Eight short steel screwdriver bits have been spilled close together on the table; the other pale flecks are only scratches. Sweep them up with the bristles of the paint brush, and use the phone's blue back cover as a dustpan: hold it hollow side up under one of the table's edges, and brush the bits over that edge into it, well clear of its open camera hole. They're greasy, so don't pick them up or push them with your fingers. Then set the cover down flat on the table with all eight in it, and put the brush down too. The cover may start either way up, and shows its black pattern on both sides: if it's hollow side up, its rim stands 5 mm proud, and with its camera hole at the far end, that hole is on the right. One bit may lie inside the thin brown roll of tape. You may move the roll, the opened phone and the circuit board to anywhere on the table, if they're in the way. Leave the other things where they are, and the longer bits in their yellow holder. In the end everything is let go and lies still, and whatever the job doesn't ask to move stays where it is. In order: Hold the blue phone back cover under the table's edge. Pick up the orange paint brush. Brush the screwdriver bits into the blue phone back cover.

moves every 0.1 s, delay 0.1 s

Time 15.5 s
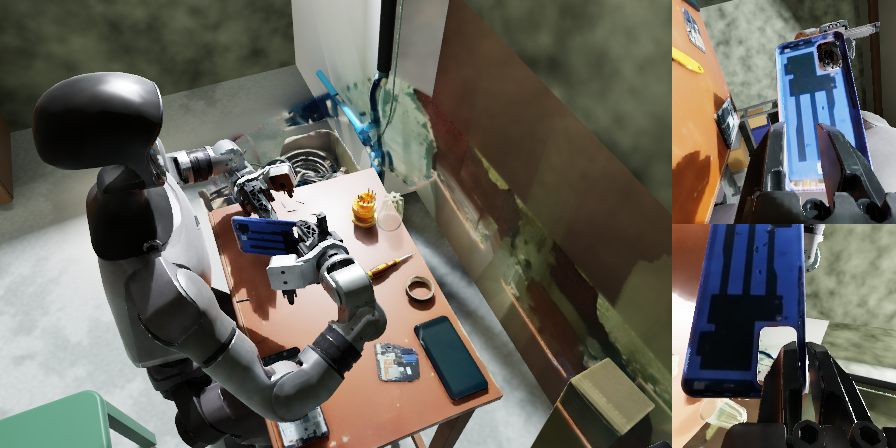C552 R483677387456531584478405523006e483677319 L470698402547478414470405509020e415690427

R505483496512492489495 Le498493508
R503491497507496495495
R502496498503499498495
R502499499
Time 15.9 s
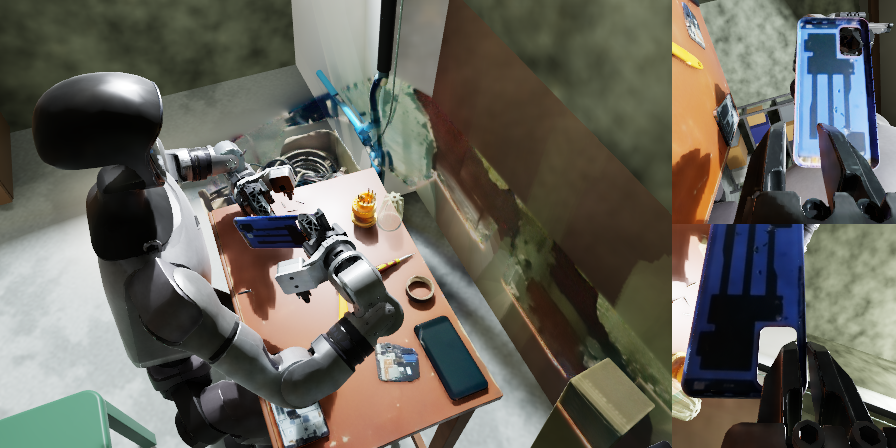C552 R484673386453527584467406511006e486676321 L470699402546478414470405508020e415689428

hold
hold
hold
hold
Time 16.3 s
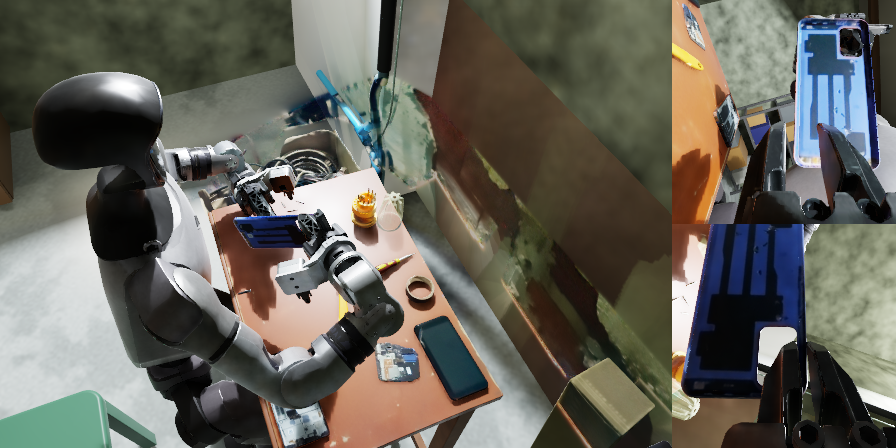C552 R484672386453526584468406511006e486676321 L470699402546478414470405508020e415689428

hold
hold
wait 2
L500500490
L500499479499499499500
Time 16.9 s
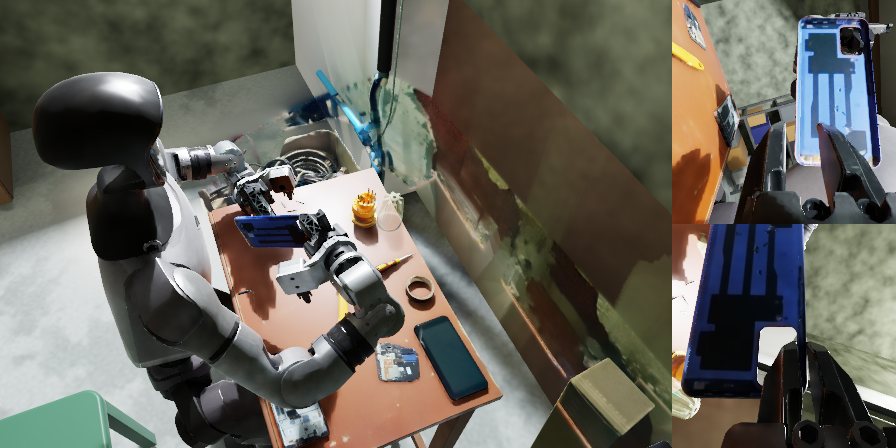C552 R485672386453526584468406511006e486676321 L470699401547479414471405508020e414689427

L500496470498499498500
L501494469498499497500
L502494475
L502495480
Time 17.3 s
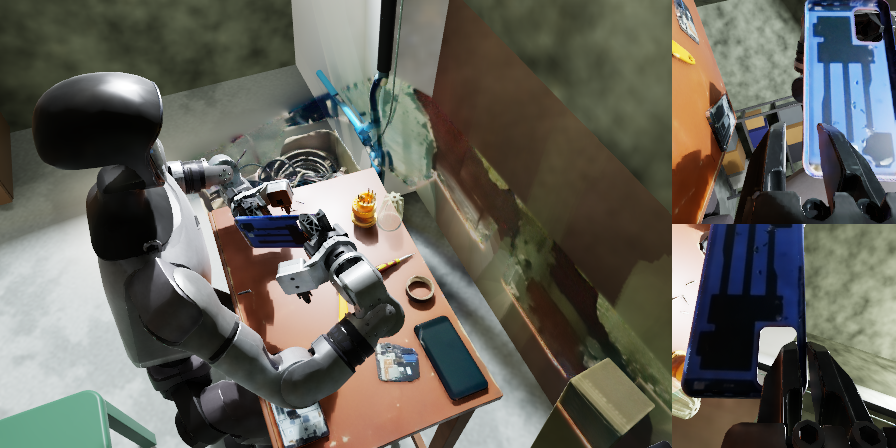C552 R485672386453526584468406511006e486676321 L470699391548476415470405509020e412692422

L501496489
L500497494
L499497497499501499480
L499497497499501499480
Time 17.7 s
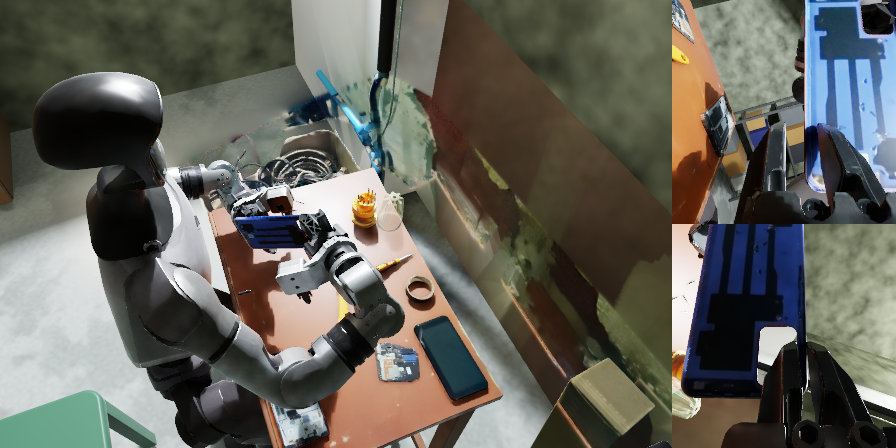C552 R485673386453526584468406512006e486676321 L470698389548477415469405509005e411693420

L499498498499500500492
L500499498
L500499498
L500499498
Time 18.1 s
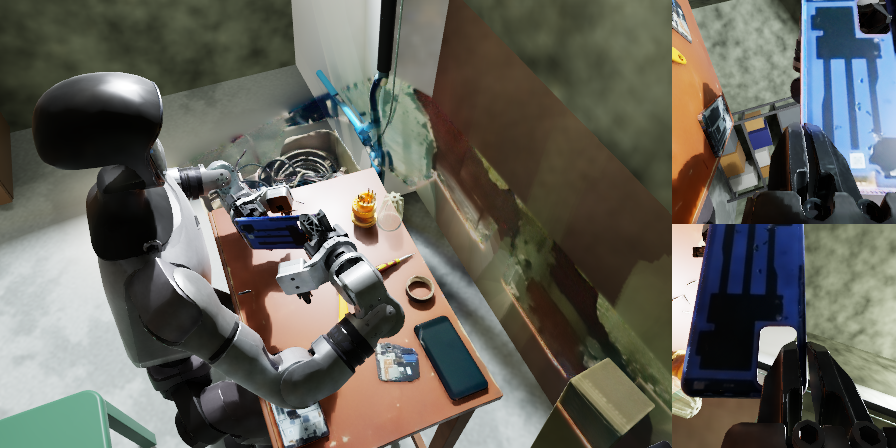C552 R485673386453526584468406512006e486676321 L470698389548476416469405509002e411693420

hold
hold
hold
hold
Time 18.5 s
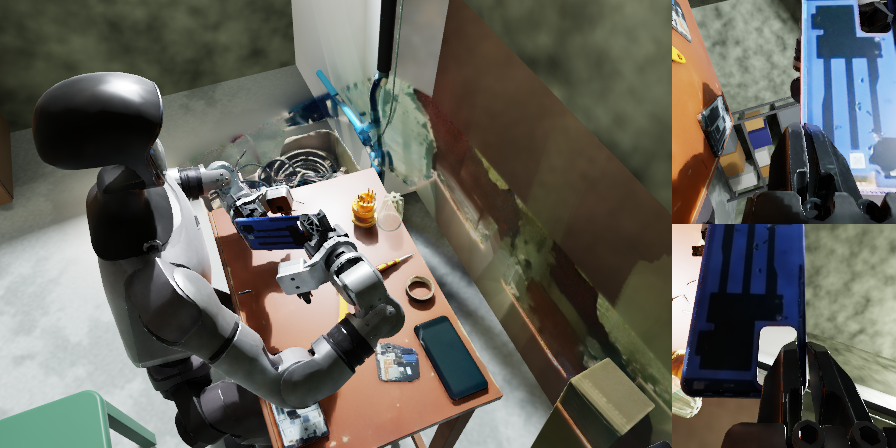C552 R485673386453526584468406512006e486676321 L470698388548476415470405509002e411693420

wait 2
R499500500500500500514
R499500500500500500512
R499500500500500500509
hold
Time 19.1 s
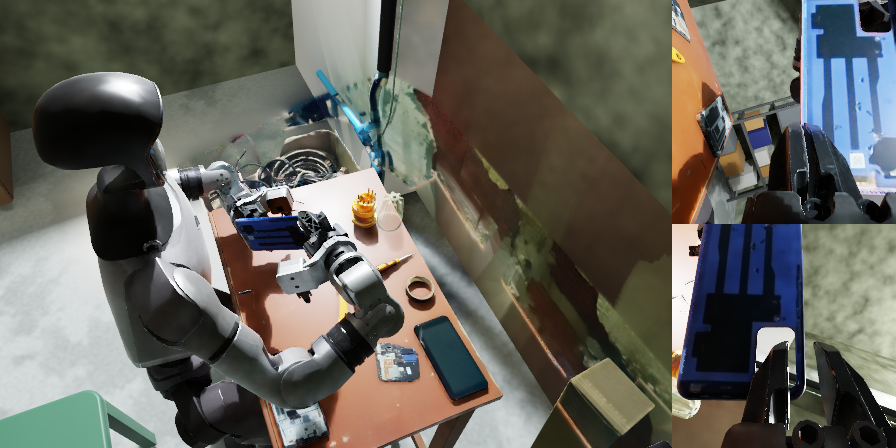C552 R485672386453526585468406511016e485676320 L470698388548476415470405509002e411694420

R497500488
R494501476
R495504471498503504500
R497505473498505509500
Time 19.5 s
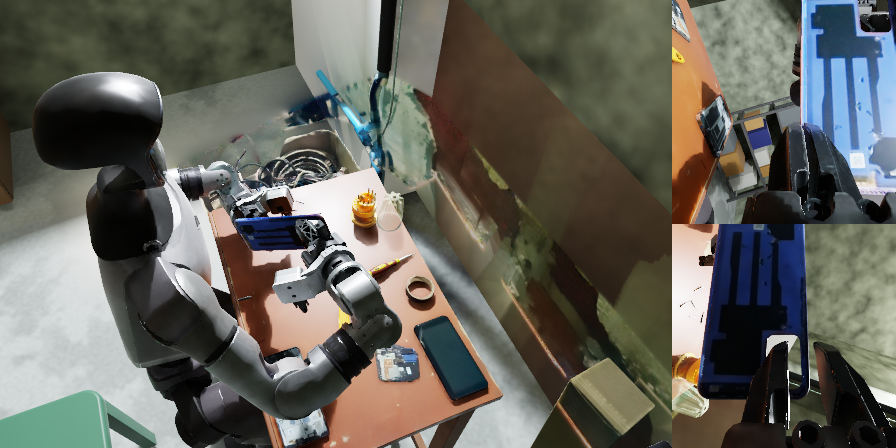C552 R483674380454526585471405513016e483676316 L470698388548476415469405509002e411694420

R503512481495510517505
R509518487492514523505
R513523491490517527506 L499503509505498501499
R515526491488519530500 L498505516509496502500
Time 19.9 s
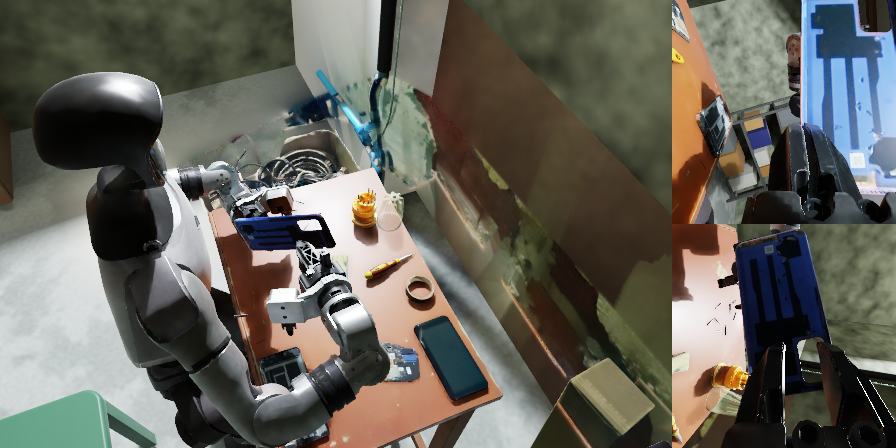C552 R485681374462522590503403525023e476677307 L470698390549479415470405507002e410692421

R516528491488519531505 L497509530517493503500
R516528490487519531500 L496510538521491504499
R516529490487519531505 L495513549528488506500
R516529490487520532500 L495514555531486506500
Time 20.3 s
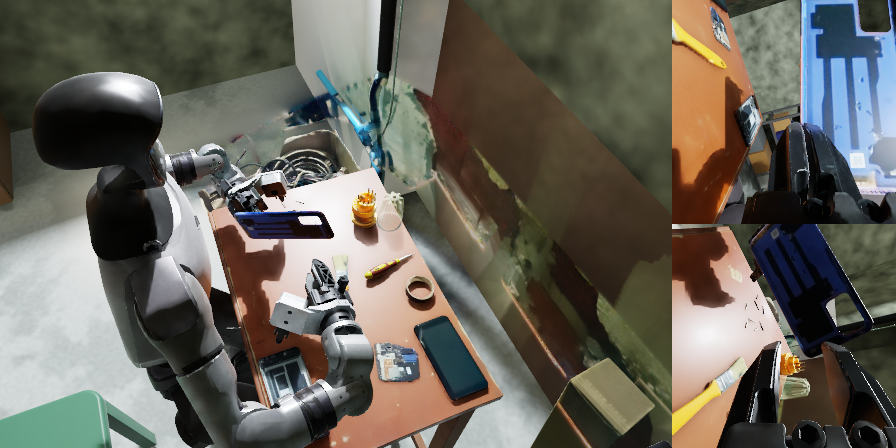C552 R490690371474524594544417533028e471677303 L468703403558504419477405479002e406687426

R515530490487520532505 L495515560534485506500
R515531489487520532500 L496516563535484506500
R514530489487519532506 L495517565536484507500
R514530489487519532500 L495516566537484507500
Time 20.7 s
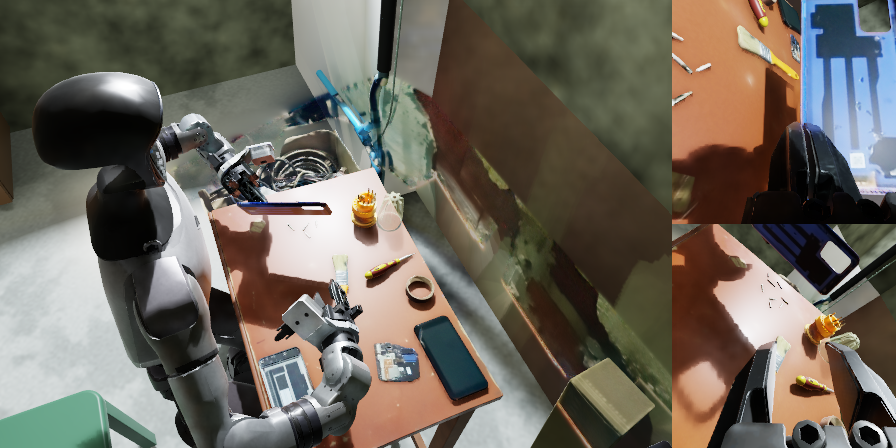C552 R495699368485529595575441530033e468676300 L466708420567534435489417446002e401682429

R513531488486519532505 L494516567537484507500
R512532488486519532500 L494515567537484506500
R511530488487517530500 L493515568537484507500
R510527489489516528500 L492514569538484508500
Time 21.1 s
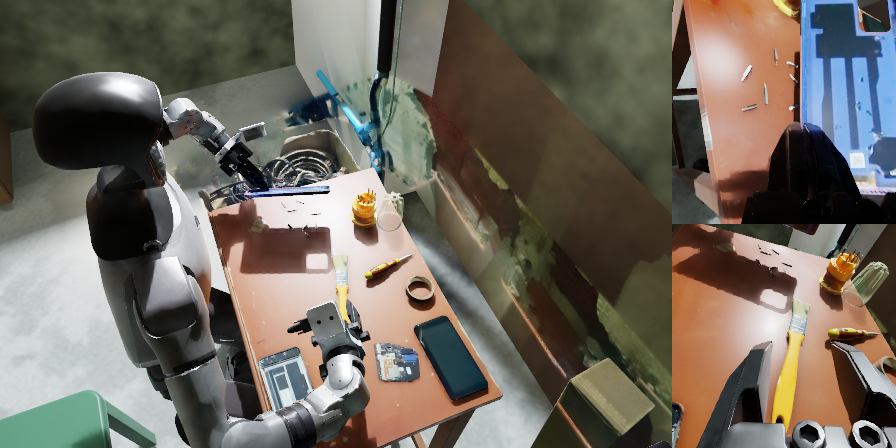C552 R499709365493538592596478516038e467675299 L464714441572560466507445417002e399678430

R508522490491512521500 L491513570538484508500
R507518491492510517500 L490512570538484508500
R504510494495505509500 L490514564534486507500
R502505496497503504500e497503501 L490517556530487507500e508513495
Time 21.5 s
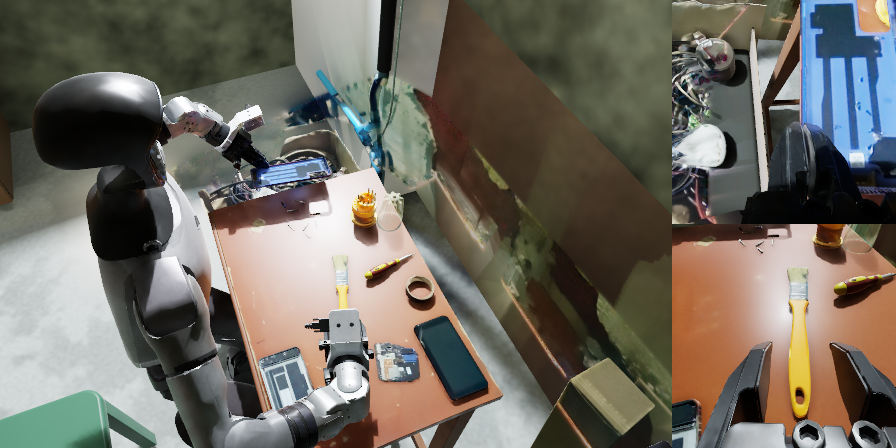C552 R502715363496545589600501504038e467676300 L461720463568572509527487405002e400680429

R500502497e497503500 L493529538520491505500e510517492
R501501497 L493539524512495504500
R501500497 L494543513507498503500
R501501497 L494542508505499502500
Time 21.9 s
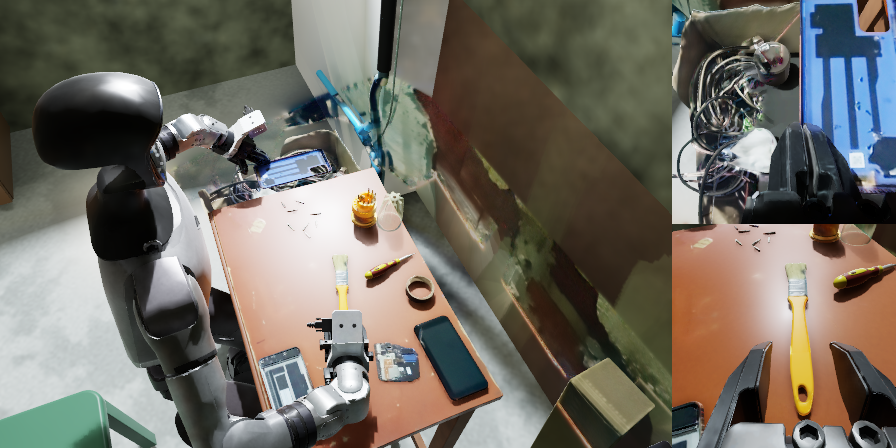C552 R502715363497545589600501503038e467676300 L461731470566572521533498406002e403684427

R500500498 L496526506503500502500
L495512506503500502500
L496502505503500502500
L498499505503500501500
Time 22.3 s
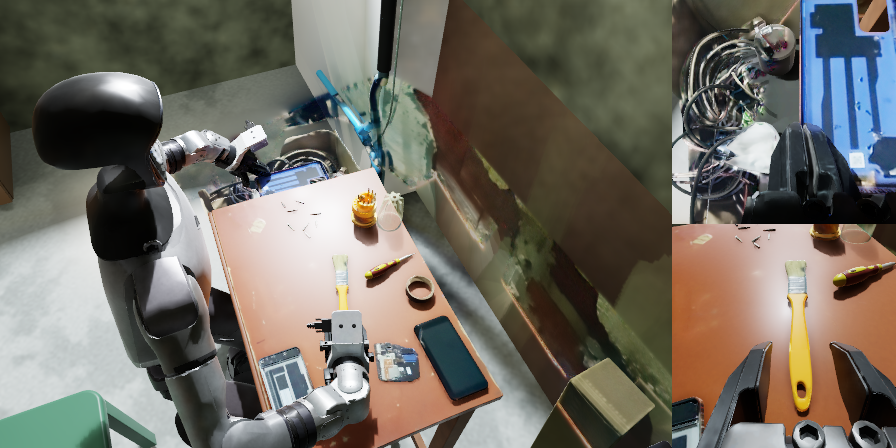C552 R502715362497546589600500504038e467676300 L460738470566572522533499405002e405687426

L497499504
L497500504
L498499504
L498499503
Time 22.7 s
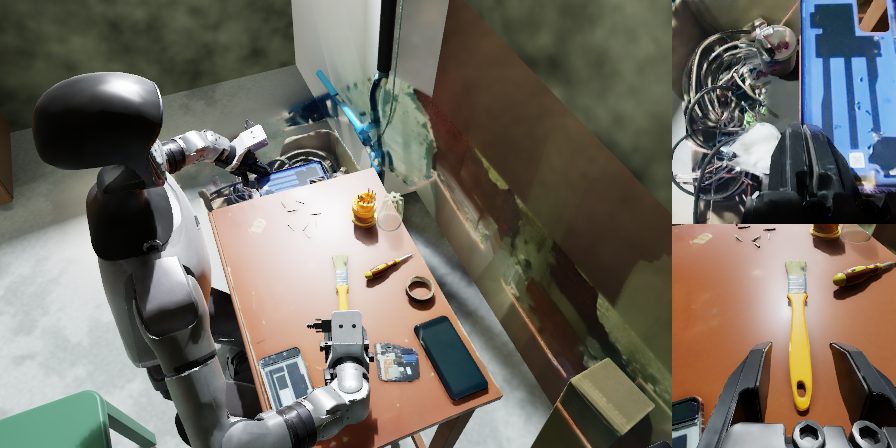C552 R502715362497546589600500504038e467676300 L460738470565572523532500405002e405687426

L499499502
L499499502
hold
hold
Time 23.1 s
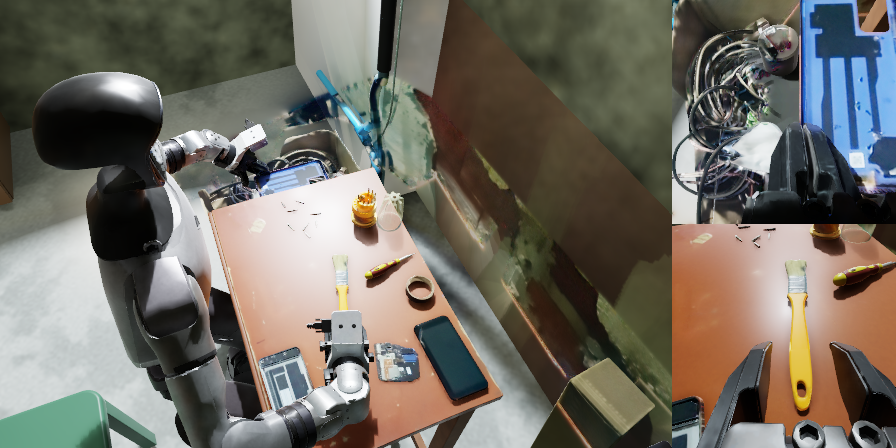C552 R502715362497546589600500504038e467677301 L460738471565572523533501405002e405687426

hold
R501510503
R502520506
R502528509
R501531509
R500526507
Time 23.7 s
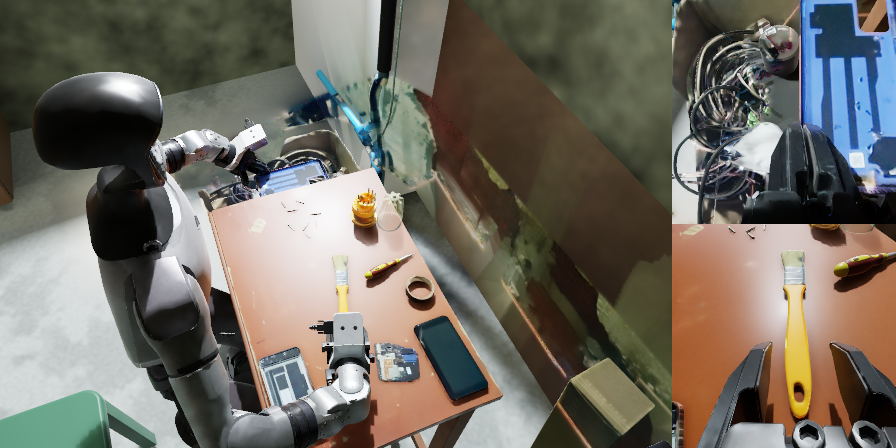C552 R503724365497545589600500503038e468681305 L460737471565572523533501406002e405687426

R499520505
R498511503
R498505503
R498502502500499500462
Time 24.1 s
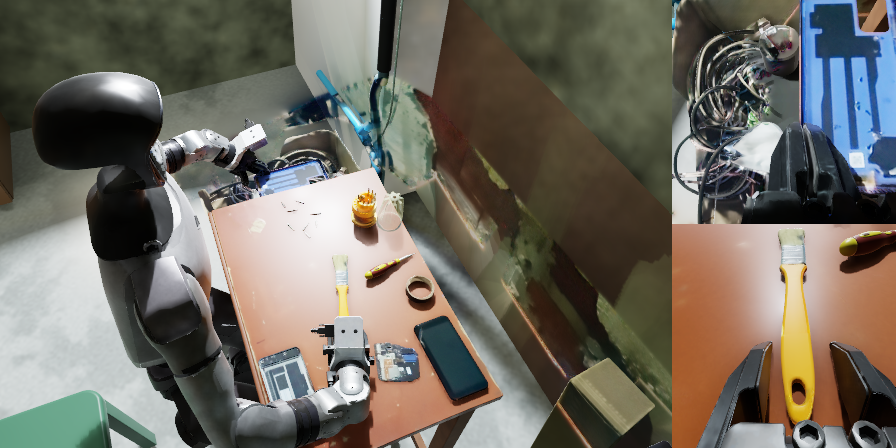C552 R503727366497546589600500503038e468683308 L460738471565572523533501406002e405687426

R498502502500499501462
R498502502500499501476
R498502502500499501483
R498502501500500501483
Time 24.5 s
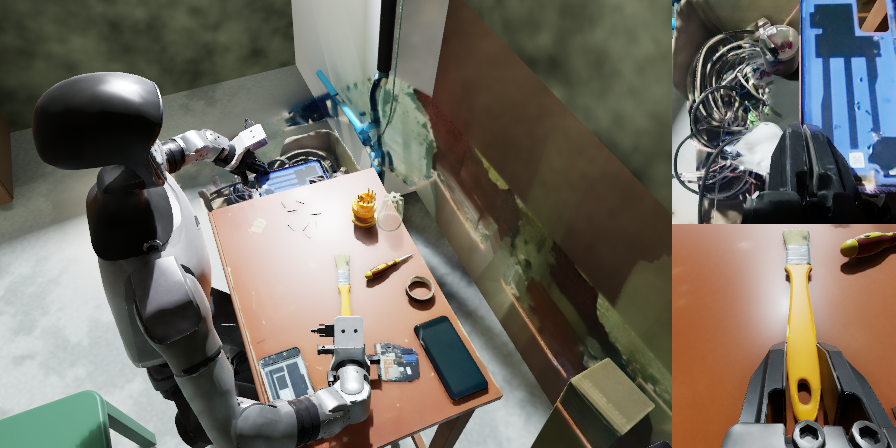C552 R503727366497546589600500504018e469683308 L460738471565572523533501406002e405687426

R498502501500500501483
R498501501
R498501500
hold
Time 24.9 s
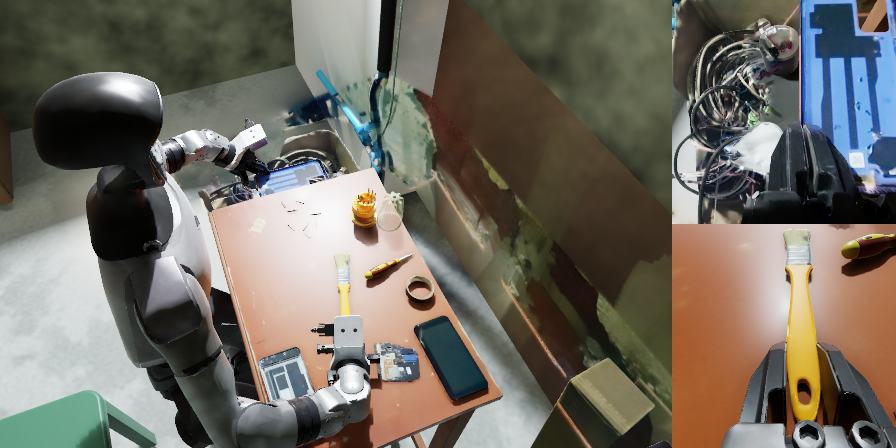C552 R502727367497546589600500504018e469682307 L460738471565572523533501406001e405687426

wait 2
R499490500 L503498494
R499480500499499500490 L507496488501500501500
R499473503496496499490 L511494483
R502470509494492496490 L512495480500501501500
R503470512489488495490 L512496479
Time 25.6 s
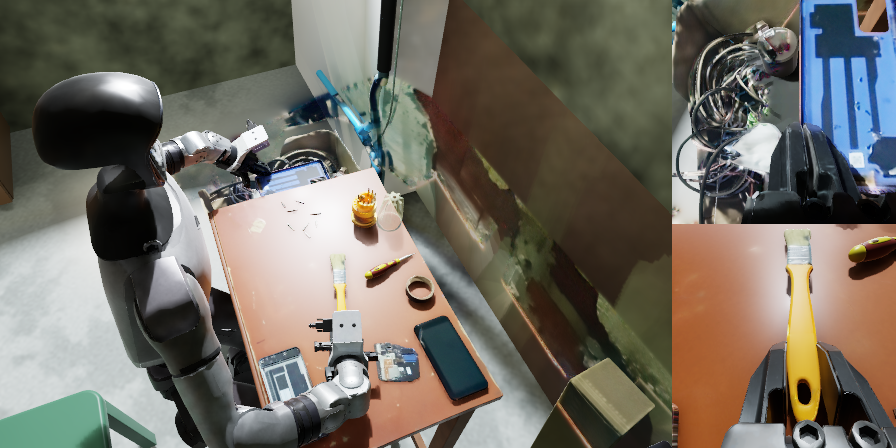C552 R501722366492552585600502508018e470679305 L461736468563573526533504406001e404687425

R501471514486485495490 L512496478500501500500
R499473513484485496490 L509497484
R498476511484485496490 L505499489
R499481508487487496490 L503500495
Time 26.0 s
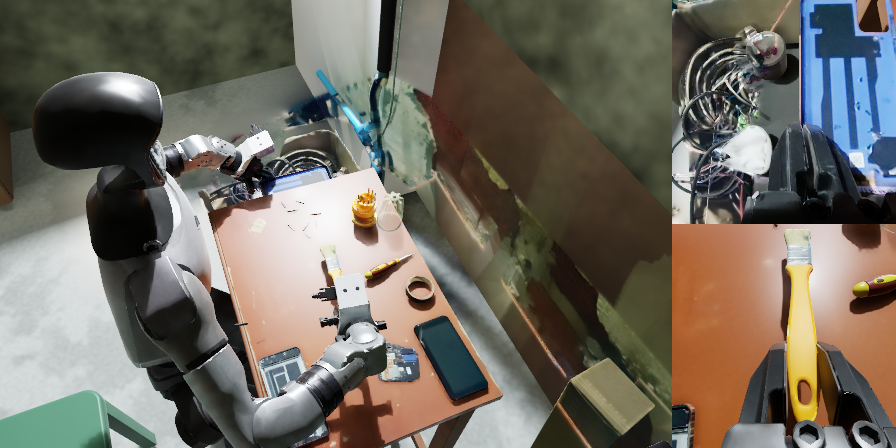C552 R501713371480566572597501525018e478672306 L464734464563573526532506406001e403688423

R500484506490490497490 L503501495
R501490503495495497490 L503501495
R503492502498497497490 L503501495
R504494501501499497490 L503501496
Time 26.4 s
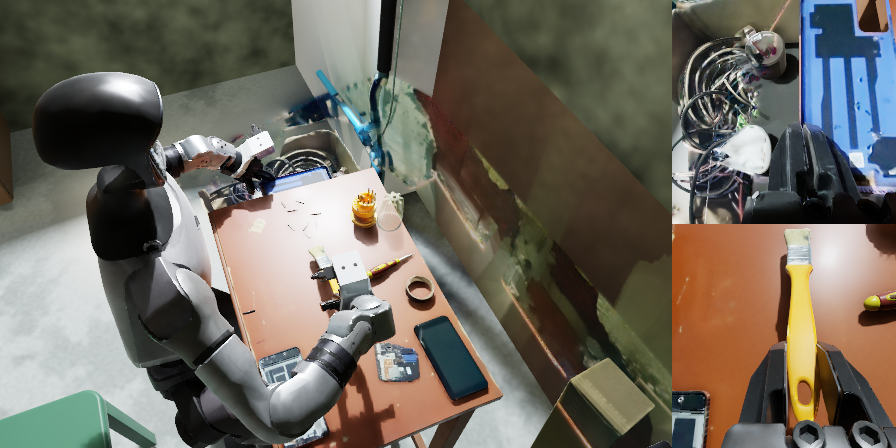C552 R500711372475573563594504533018e483669308 L464735463563573526532505406001e403688423

R505493502502499497490 L502501498
R506493502502500497490
R506492503502500497490
R506493503502500497490
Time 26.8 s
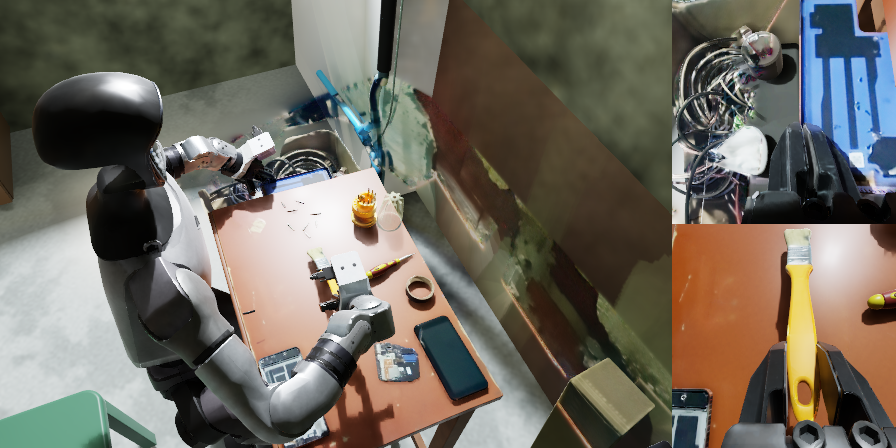C552 R500710372475573563594503533018e483669308 L464735462564573525532505405001e403688423

R504495502
R502497501
hold
hold
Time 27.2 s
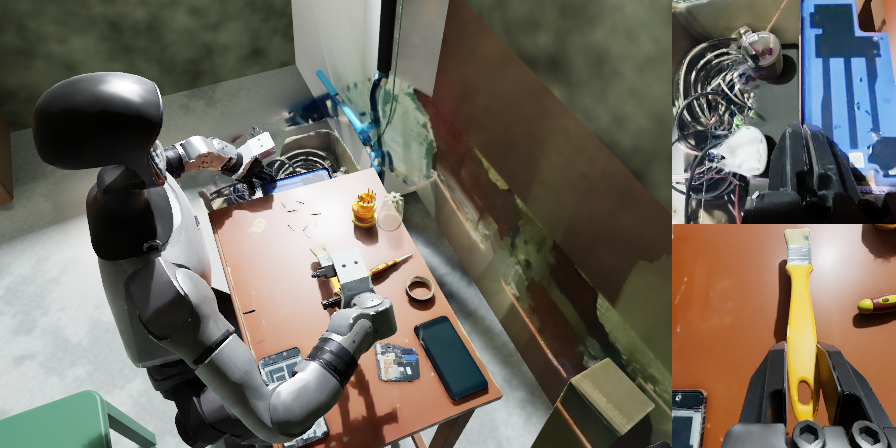C552 R501709372476573564594501534018e483669309 L464735462564573525532505405001e403688423

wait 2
R498510504
R497520508
R495525513
R493525514
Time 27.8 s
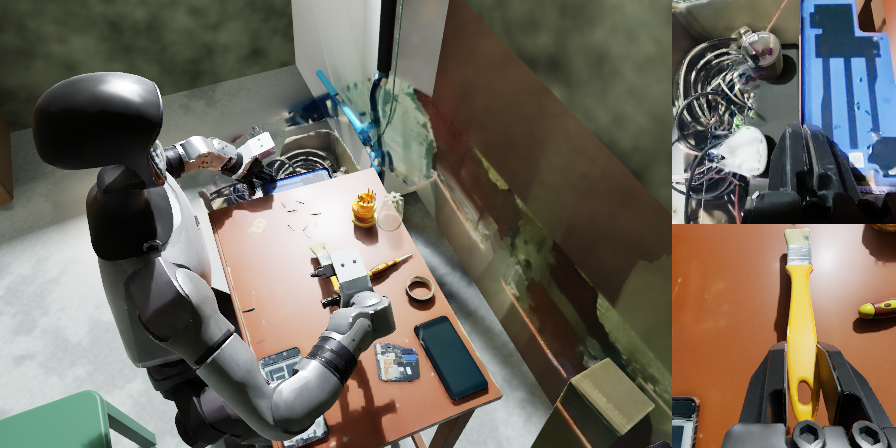C552 R500714376476573564594500534018e483672312 L464735462564573525532504405001e403688423

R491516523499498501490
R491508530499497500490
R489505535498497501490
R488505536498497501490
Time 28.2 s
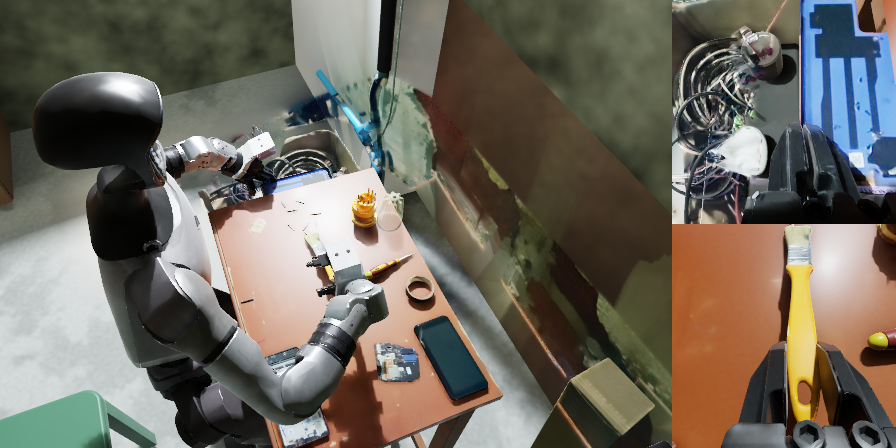C552 R497715388474572564592500538004e485675320 L464735462564573525532504405001e403688423

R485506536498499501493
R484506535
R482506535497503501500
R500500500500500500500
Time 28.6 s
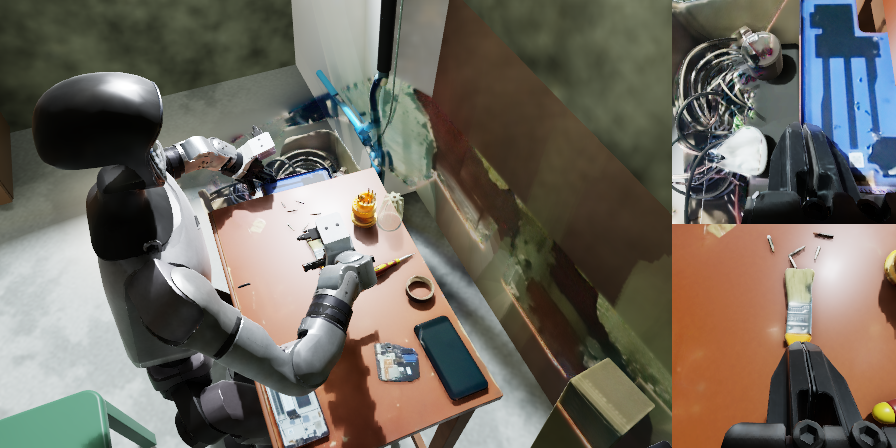C552 R492716400474572564593500538000e487677328 L464735462564573525532504405001e403688423

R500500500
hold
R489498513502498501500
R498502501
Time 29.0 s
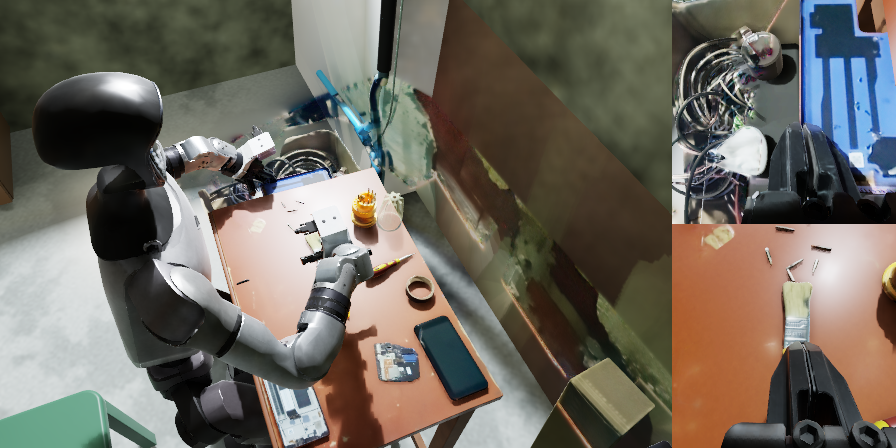C552 R494715399475572565593499538000e487677329 L464735462564573525532504405001e403688423

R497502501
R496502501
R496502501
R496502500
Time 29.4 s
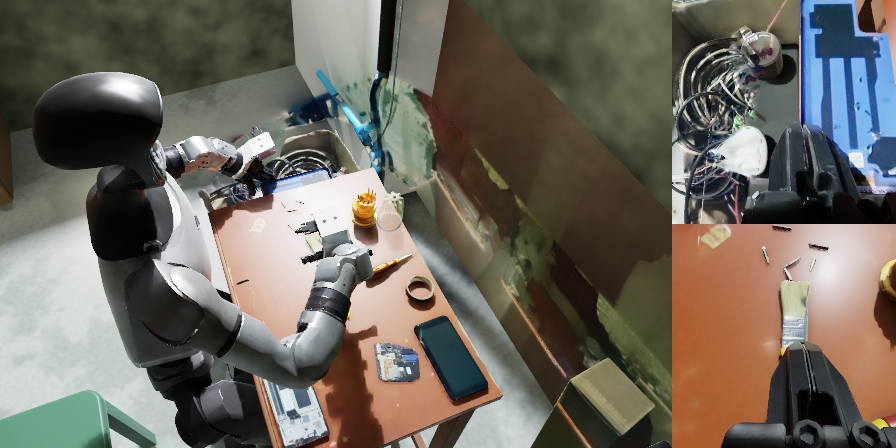C552 R493715400475572565593499538000e487677329 L464735462564573525532504405001e403688423

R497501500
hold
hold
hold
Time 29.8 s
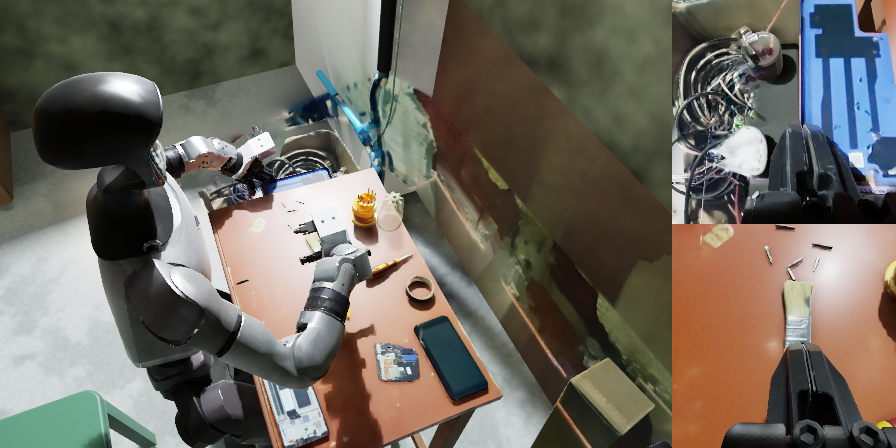C552 R493716400474572564593499538000e486677328 L464735462564573525532504405001e403688423

R504500489504500502514
R509500479508500504510
R514498471512500506518
R516495471515500506511
R516494469515500506518
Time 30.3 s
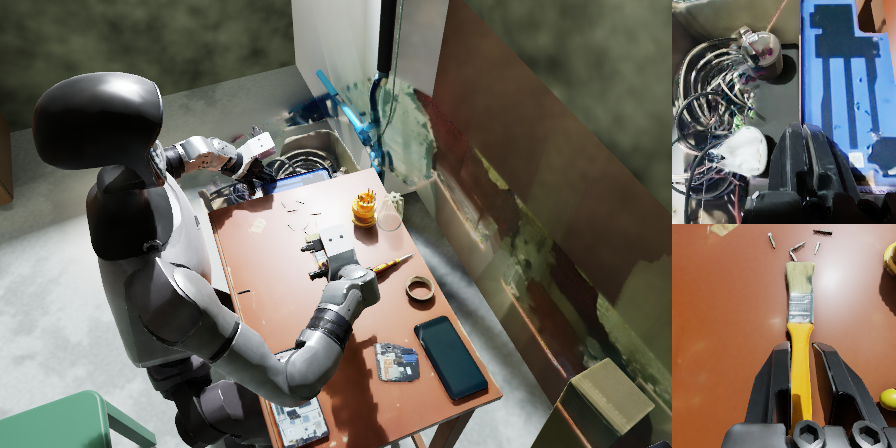C552 R496717389470562572593502537023e483678321 L464735462564573525532504405001e403688423

R517494469515500505512
R517494469515500505516
R516496470514501505511
R512496479509501503507
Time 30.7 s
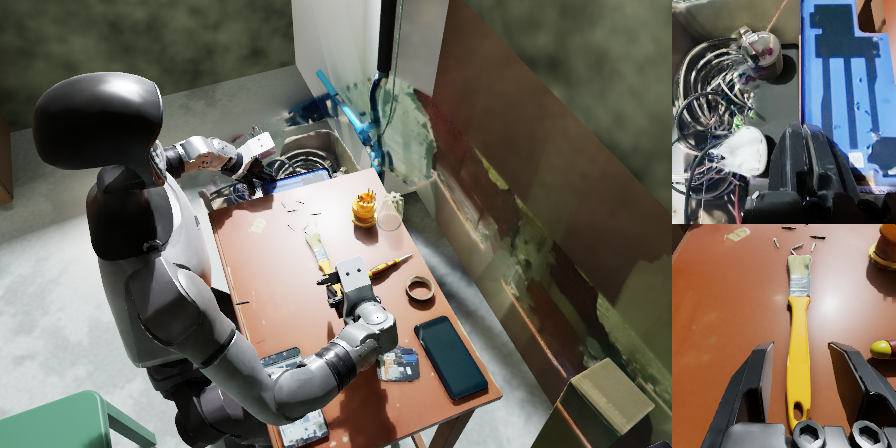C552 R501716380466549580592502538041e481679317 L464735462564573525532504405001e403688423

R507497490505501501500
R502498497
R502498499
R501498499
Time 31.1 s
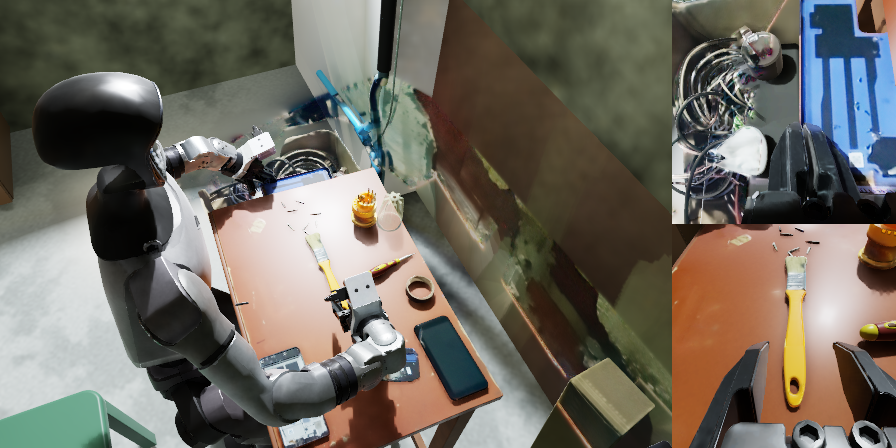C552 R502716378466546582593501538042e481680317 L464735462564573525532504405001e403688423

hold
hold
hold
hold
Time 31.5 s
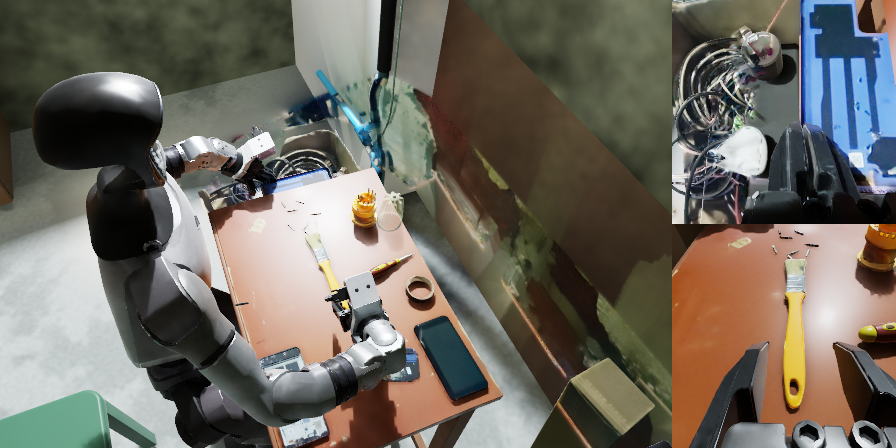C552 R502716378466545582593501538042e480680317 L464735462564573525532504405001e403688423

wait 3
R498510503
R496520506500502500500
R494529507
R493531507498502499500
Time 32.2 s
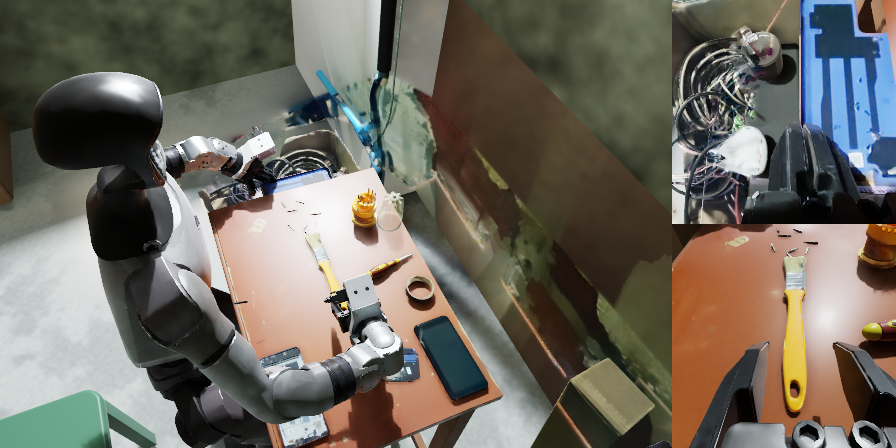C552 R501720379467544584593502536042e480682320 L464735462564573525532504405001e403688423

R495526506
R496520505
R497512503
R498506502
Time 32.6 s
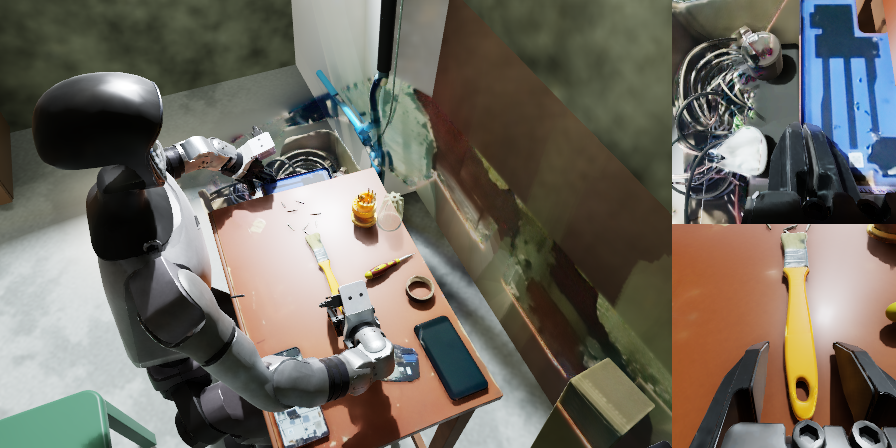C552 R500727381469545584594502534042e479684324 L464735462564573525532504405001e403688423

R499502501499498499460
R498502501499498500460
R497502502499498500472
R497502502499499500483
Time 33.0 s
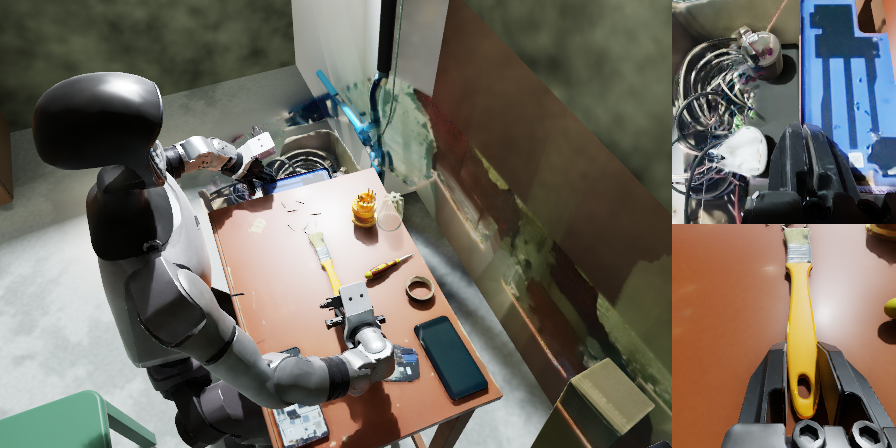C552 R500727381469545584594501534018e479684325 L464735462564573525532504405001e403688423

R497502501499499500483
R498502501500499500483
R499502500
hold
